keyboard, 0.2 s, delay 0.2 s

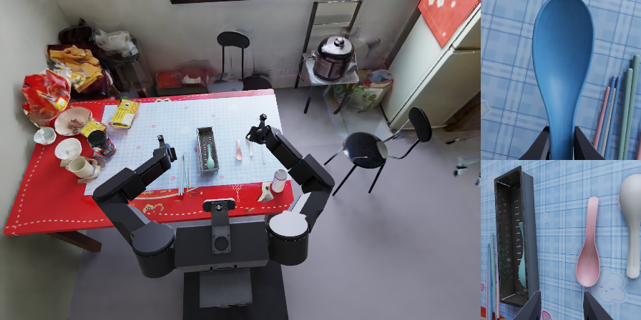R 35 1085 758, -55 74 38, 82 57 7, 29. L -389 1178 696, -11 91 40, 96 -1 29, 16. Camera 1259, -1 87 50, 100 1 0

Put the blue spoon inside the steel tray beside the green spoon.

R> x1 L> d18 r2 w10 e1 x5
